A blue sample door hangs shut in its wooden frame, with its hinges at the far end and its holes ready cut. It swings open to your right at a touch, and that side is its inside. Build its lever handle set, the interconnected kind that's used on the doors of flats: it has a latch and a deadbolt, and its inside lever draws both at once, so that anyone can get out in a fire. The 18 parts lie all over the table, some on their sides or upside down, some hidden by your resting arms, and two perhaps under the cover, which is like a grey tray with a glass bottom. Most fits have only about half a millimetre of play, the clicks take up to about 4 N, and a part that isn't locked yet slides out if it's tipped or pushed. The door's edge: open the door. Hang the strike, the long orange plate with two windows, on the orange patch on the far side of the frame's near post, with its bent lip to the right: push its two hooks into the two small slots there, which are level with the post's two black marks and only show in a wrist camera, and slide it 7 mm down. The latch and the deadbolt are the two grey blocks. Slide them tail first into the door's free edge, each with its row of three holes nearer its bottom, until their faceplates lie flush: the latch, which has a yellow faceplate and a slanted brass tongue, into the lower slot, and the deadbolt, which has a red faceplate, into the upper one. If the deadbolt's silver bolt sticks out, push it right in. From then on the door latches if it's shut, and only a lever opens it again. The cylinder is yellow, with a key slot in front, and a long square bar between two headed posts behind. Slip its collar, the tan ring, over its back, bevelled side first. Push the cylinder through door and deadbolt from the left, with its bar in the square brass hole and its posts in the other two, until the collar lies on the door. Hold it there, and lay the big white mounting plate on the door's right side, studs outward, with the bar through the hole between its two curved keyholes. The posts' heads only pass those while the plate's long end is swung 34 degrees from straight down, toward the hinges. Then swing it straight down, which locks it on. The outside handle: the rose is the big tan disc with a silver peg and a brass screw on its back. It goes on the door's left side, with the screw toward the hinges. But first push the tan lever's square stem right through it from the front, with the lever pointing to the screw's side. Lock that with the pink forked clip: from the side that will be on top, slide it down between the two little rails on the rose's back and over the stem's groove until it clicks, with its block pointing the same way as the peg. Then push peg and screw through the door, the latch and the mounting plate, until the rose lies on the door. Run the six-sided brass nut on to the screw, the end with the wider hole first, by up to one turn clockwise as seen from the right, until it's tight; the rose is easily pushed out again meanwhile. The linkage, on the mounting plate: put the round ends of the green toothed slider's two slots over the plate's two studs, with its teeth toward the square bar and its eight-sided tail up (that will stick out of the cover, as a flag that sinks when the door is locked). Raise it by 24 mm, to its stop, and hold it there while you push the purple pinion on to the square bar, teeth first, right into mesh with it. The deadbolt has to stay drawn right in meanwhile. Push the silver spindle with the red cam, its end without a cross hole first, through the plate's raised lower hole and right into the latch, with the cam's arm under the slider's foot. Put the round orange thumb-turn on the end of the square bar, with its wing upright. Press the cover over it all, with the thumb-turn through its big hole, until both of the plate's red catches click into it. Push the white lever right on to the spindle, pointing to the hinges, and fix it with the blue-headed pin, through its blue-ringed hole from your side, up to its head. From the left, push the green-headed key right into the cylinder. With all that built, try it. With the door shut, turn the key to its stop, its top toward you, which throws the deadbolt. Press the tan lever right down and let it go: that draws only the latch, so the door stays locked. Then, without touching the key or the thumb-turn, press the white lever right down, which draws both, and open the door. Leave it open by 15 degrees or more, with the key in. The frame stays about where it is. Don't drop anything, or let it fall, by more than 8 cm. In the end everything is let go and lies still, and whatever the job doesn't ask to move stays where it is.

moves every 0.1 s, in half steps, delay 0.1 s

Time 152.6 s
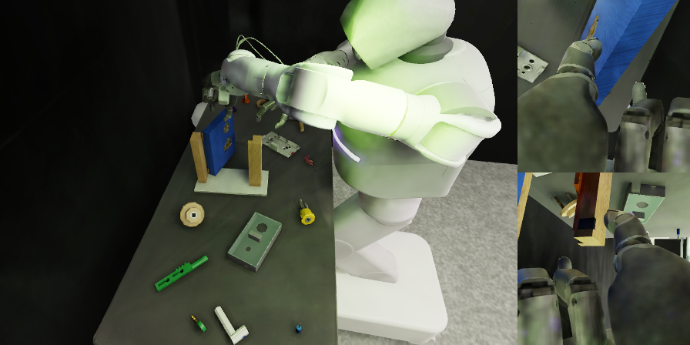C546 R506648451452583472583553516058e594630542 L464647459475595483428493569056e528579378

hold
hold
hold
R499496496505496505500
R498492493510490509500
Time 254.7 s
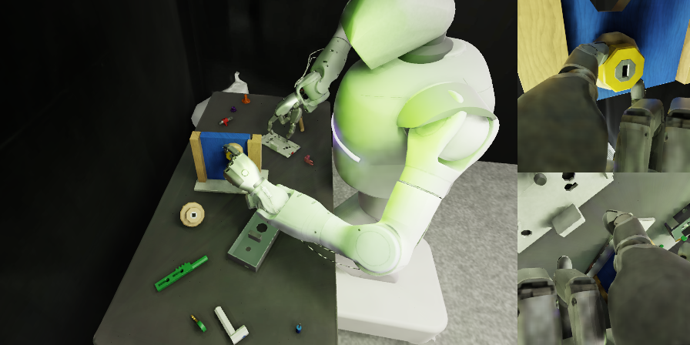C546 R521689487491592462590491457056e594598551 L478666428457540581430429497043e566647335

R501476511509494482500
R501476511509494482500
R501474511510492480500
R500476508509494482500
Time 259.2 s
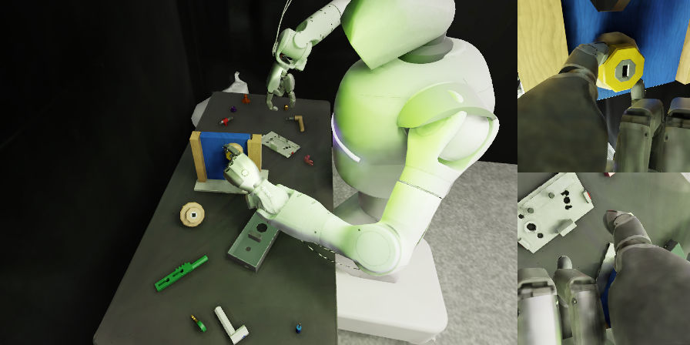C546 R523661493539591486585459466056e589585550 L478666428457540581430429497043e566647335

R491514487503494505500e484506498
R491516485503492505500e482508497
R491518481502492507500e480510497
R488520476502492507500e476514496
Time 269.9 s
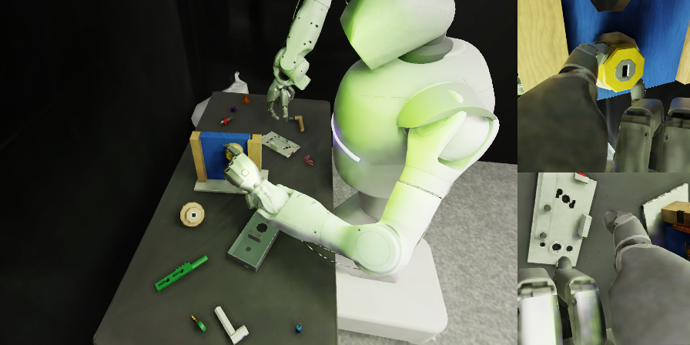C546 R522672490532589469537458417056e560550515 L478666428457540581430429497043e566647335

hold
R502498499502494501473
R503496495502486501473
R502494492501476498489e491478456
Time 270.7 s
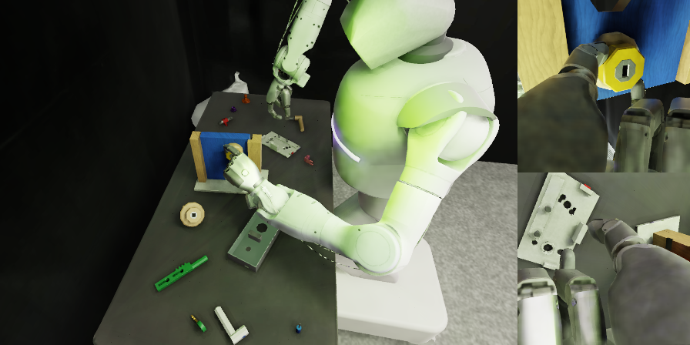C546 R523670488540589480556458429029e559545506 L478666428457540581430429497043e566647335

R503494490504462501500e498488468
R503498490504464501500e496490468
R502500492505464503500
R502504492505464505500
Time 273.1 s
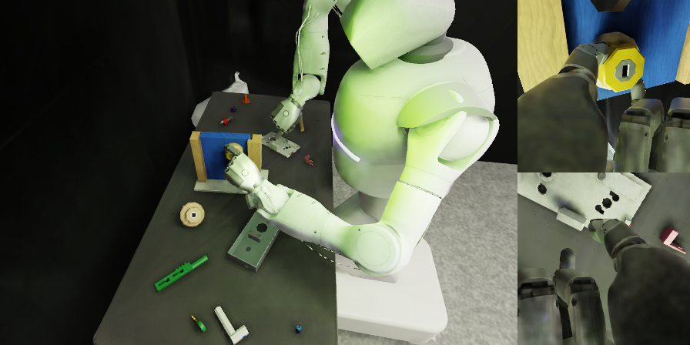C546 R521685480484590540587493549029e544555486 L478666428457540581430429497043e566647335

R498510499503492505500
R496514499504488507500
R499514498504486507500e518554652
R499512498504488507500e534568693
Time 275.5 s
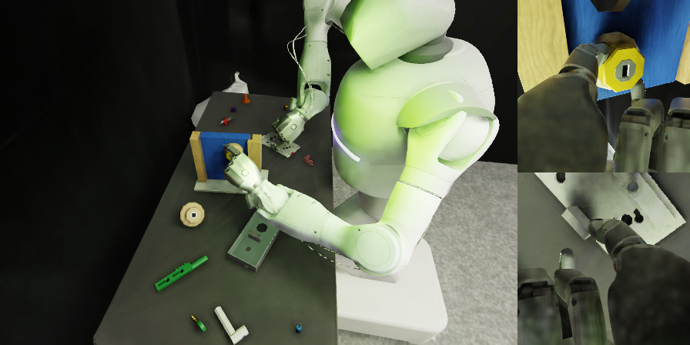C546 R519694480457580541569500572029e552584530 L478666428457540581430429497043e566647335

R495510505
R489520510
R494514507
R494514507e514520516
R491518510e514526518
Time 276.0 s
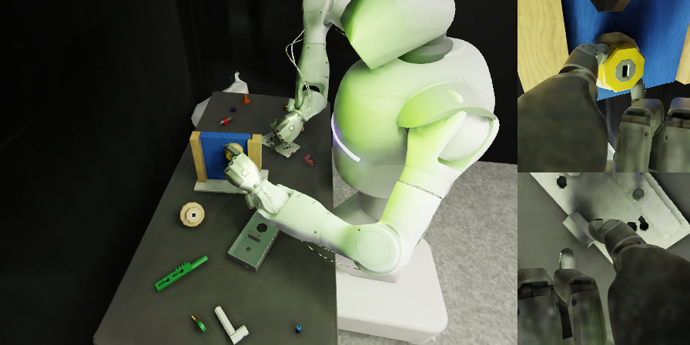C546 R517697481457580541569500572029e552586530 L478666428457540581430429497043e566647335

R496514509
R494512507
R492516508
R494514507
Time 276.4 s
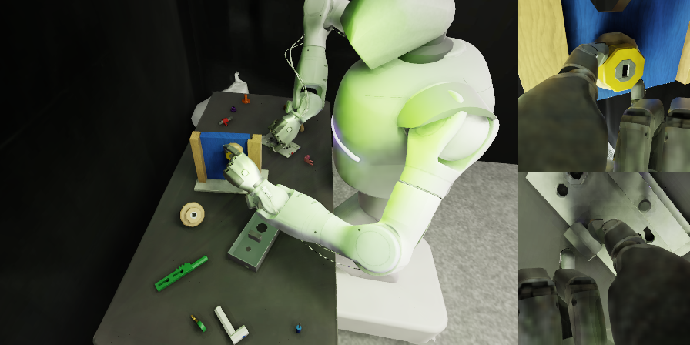C546 R515700483457580541569500572029e553589532 L478666428457540581430429497043e566647335

R498508501501498498470
R500502500501498498470e505506505
R500500500500500500493e506506508
R500500500500502500493
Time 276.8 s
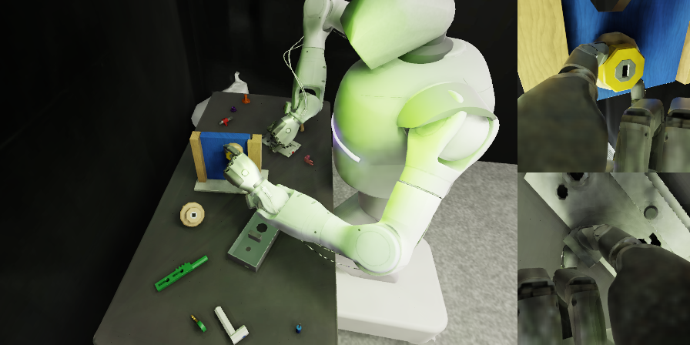C546 R515701484457580541568499573009e553590532 L478666428457540581430429497043e566647335

R501500498500500500493
R500488500
R500476500
R498472499
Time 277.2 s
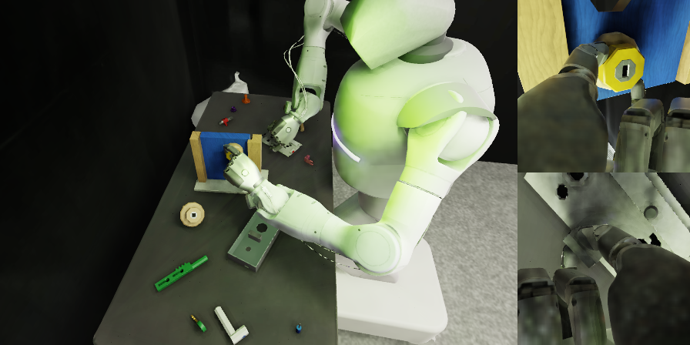C546 R515701484457581541569499573009e554590532 L478666428457540581430429497043e566647335

R500472500
R499474502
R499474502
R500472500
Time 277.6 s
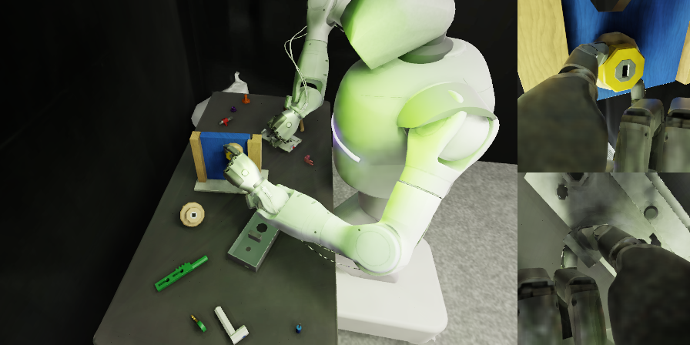C546 R515695484457580541568499573009e557586534 L478666428457540581430429497043e566647335

R500484500
R500496500
hold
hold
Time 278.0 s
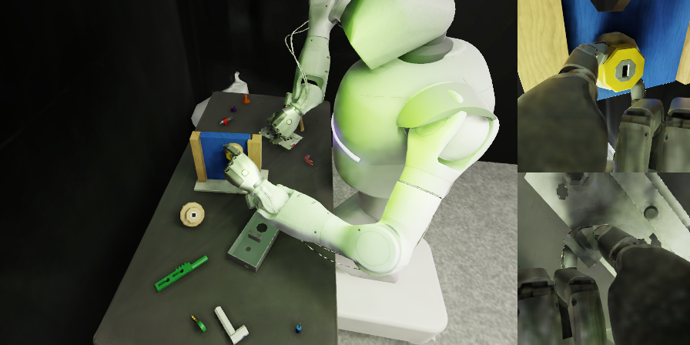C546 R515691484457580541568499573009e559583535 L478666428457540581430429497043e566647335

R496490499496502499494
R490478497490502499494
R492482498492502500494
R487490494487502501494
R479490492480504499494
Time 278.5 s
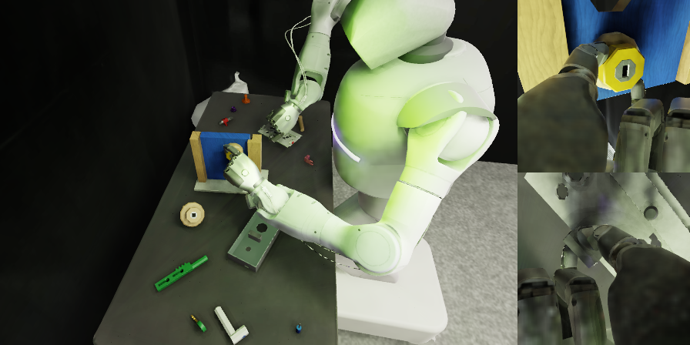C546 R513688483458583537569503572009e561582537 L478666428457540581430429497043e566647335

R477490494480504499494
R477490492479504501494
R476490489477504500494
R475490491477504500494
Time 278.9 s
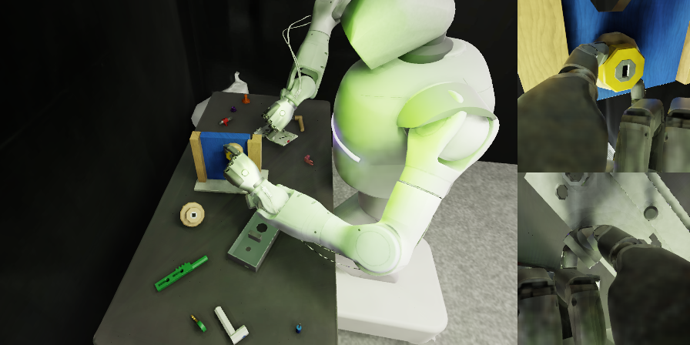C546 R508686481459588525571514569009e565583540 L478666428457540581430429497043e566647335

R485492496485502500494
R487494494486504498494
R480490490480504499494e500500500
R475490491475504500494e500502500
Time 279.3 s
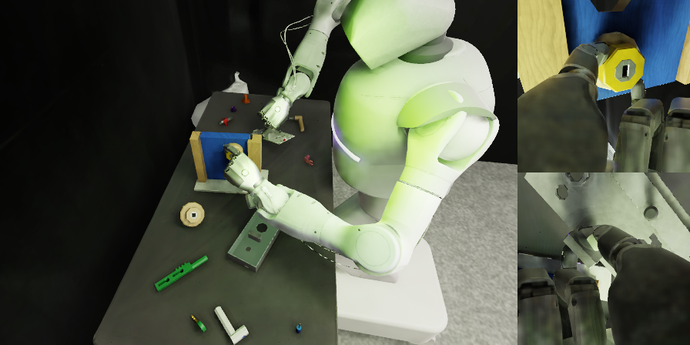C546 R505685480460591514573522564009e566584541 L478666428457540581430429497043e566647335

R483492493485502500494
R485494494485502500494
R479490492480504499494
R475490491478506498494
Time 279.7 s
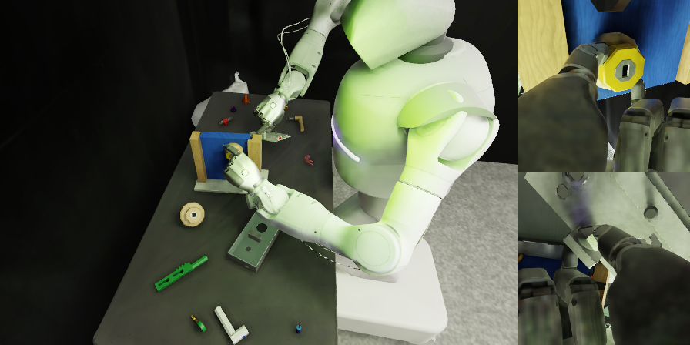C546 R500683478461592502575531559009e566585541 L478666428457540581430429497043e566647335

R485494494485502500494
R487494494485502500494
R480490490480504499494
R476490489475504500494
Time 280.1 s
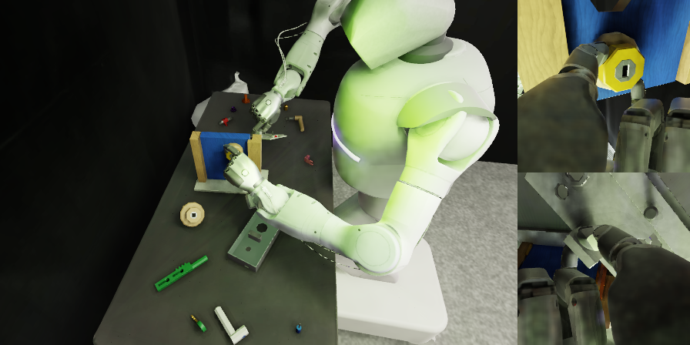C546 R496681477461592491577538552009e566587541 L478666428457540581430429497043e566647335

R485494494485502500494
R485494494486504498494
R478490490478504498494
R476490489475504500494
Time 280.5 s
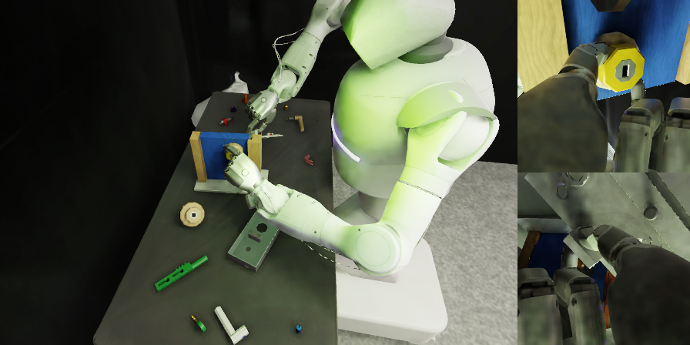C546 R492679475461590479578544544009e565589541 L478666428457540581430429497043e566647335

R485494494485502500494
R485494494485502500494
R479490492480504499494
R478490490478504498494
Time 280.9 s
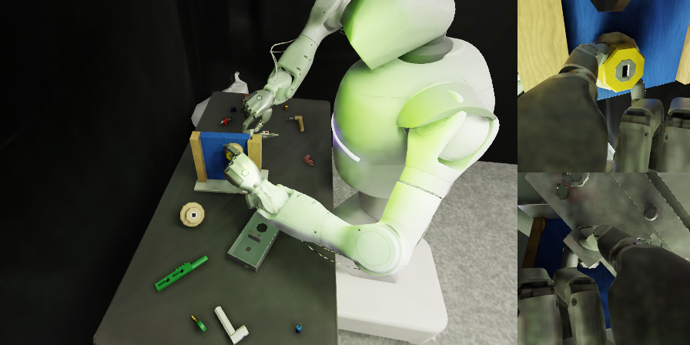C546 R488678474461586468579549536009e564592540 L478666428457540581430429497043e566647335

R486494492485502500494e501520502
R486494492485502500494e501524502
R479492494480504499494
R475490491475506500494
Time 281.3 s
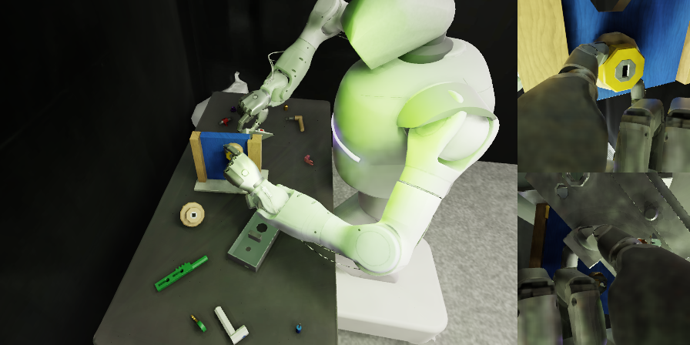C546 R484676472461581457580553527009e563596540 L478666428457540581430429497042e566647335

R486494492485504500494
R486494492485502500494
R477490492480504499494e501532498
R478490490478504498494e502538499
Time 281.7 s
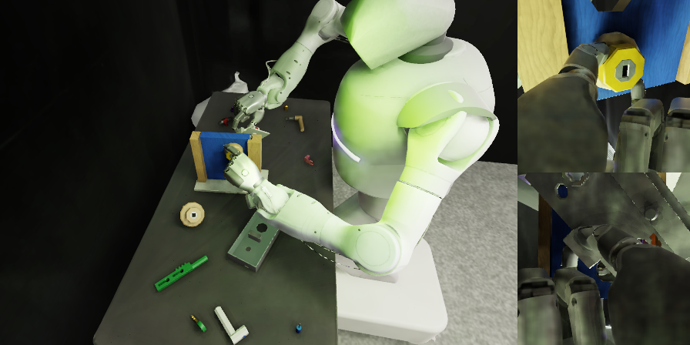C546 R480674471459575448581556517009e561599539 L478666428457540581430429497042e566647335

R487494494485502500494
R485494494485502500494
R479492492480504499494
R480490490480504499494
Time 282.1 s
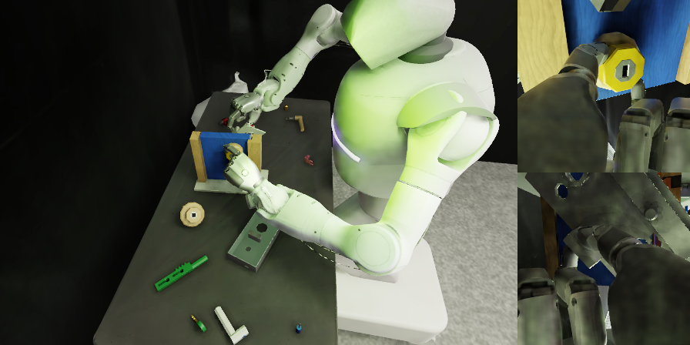C546 R476672469459568439582557507009e561605538 L478666428457540581430429497042e566647335

R486492492485504500494e505532497
R486494492485502500494e509534498
R486498496484504498494
R485494494485504500494
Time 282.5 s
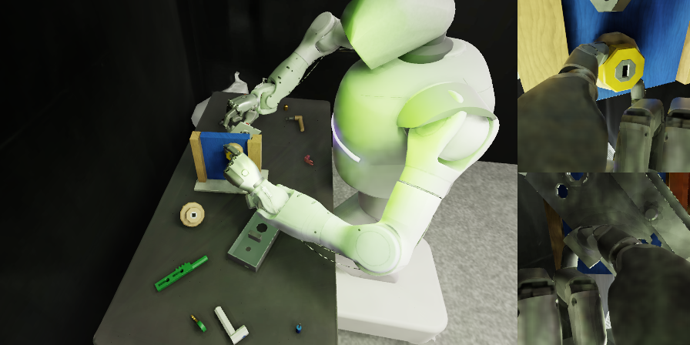C546 R473671468457560432582557498009e561611537 L478666428457540581430429497042e566647335

R487494494487502501494
R487494493488502499494
R489496493490502499494e507528496
R491496494492502500494e511532497
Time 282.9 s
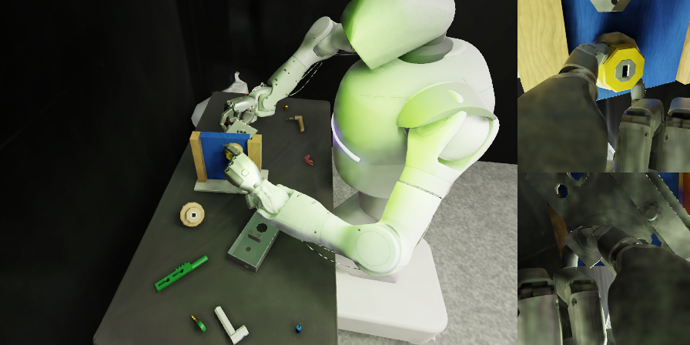C546 R470669467456553428582556491009e561615535 L478666428457540581430429497042e566647335

R493500496492502500494
R493496496492500500494
R493496496492500500494
R493498496
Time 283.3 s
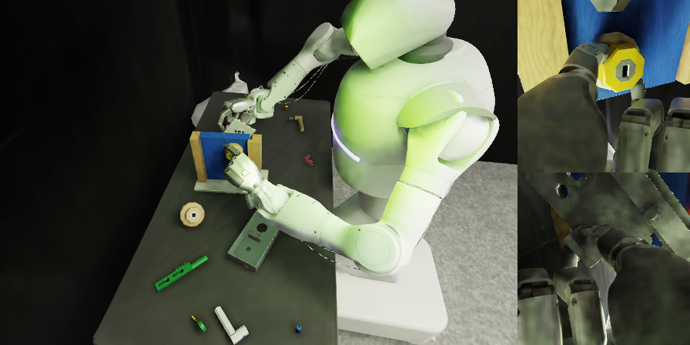C546 R468669466455549425583555487009e562619534 L478666428457540581430429497042e566647335

R498500493
R500498494e511518499
R498498493e513520499
R500502494
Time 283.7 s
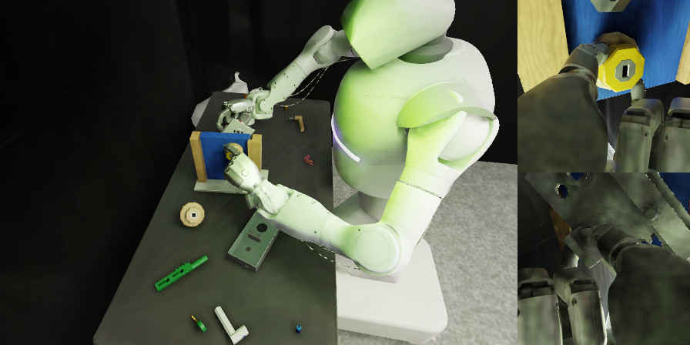C546 R467668465455548424582555486009e562621533 L478666428457540581430429497042e566647335

R500500492
R500500492498502499494
R498500491
R498500491
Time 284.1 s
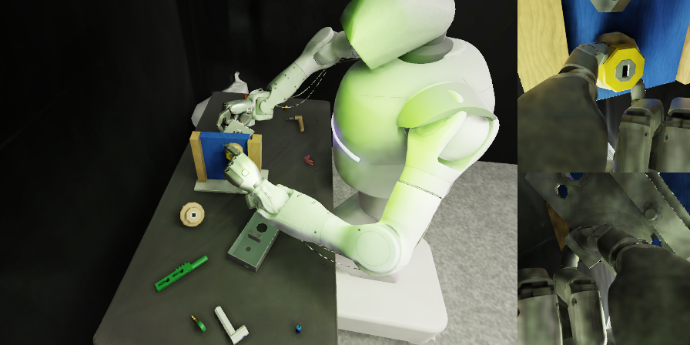C546 R467669463455548425583554485009e563622533 L478666428457540581430429497042e566647335

R500500494e507514498
Re509514498
hold
hold
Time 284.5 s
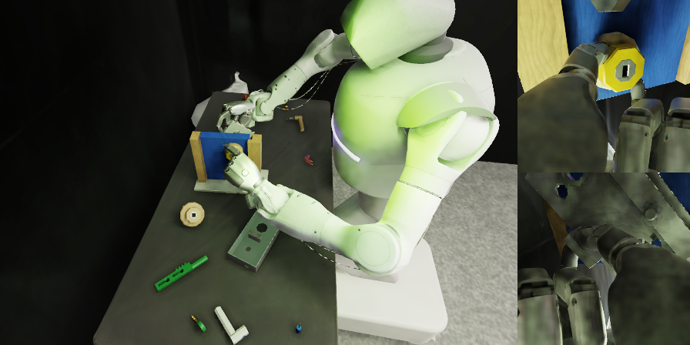C546 R467669462455548424583554485009e563624532 L478666428457540581430429497042e566647335

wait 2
R499500496
R498500493
R496498491498502499494
R496498493
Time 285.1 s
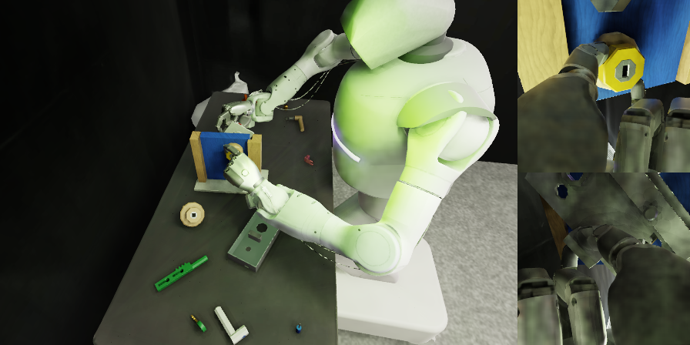C546 R467669461455547425583554484009e563625532 L478666428457540581430429497042e566647335

R498498491499502502494
R500500492e507514498
R500500492e507514498
R500502494
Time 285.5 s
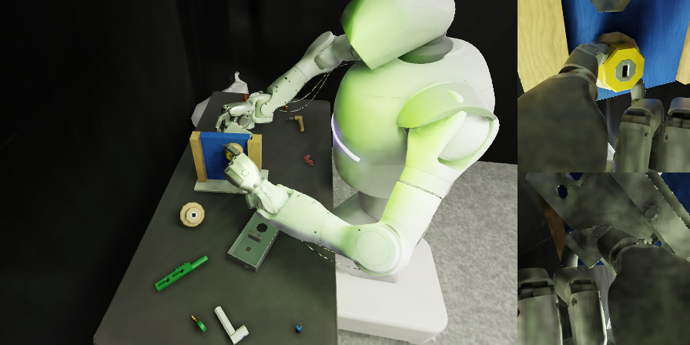C546 R467669460453547425582555483009e563626531 L478666428457540581430429498042e566647335

R498500493
R500500494
R500500494
R500498494
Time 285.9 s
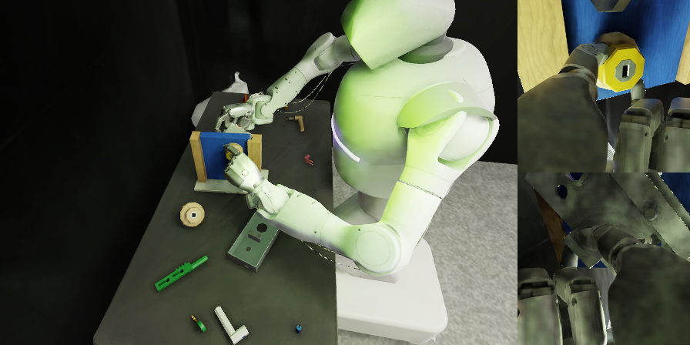C546 R466669458453547425582554483009e563627531 L478666428457540581430429498042e566647335

R500498494
R499498496
Re506510500
Re506510500
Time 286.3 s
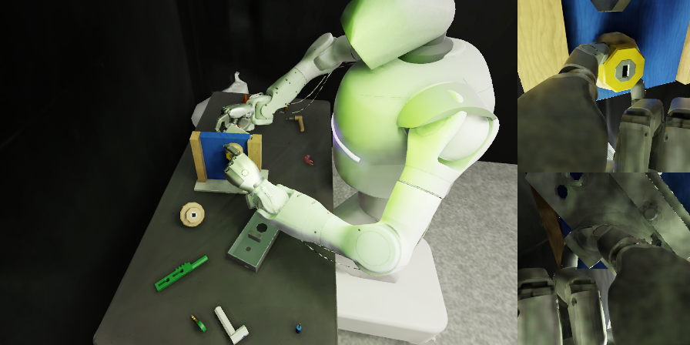C546 R466668457453547425582555483009e563627531 L478666428457540581430429498042e566647335

hold
hold
hold
R500500494498502499494
R499502487
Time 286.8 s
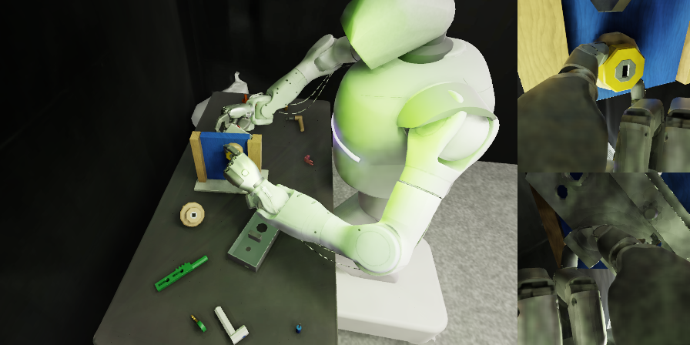C546 R466669457453547425582554483009e564628530 L478666428457540581430429498042e566647335

R500502485
R499500487
R499500489
R499500489
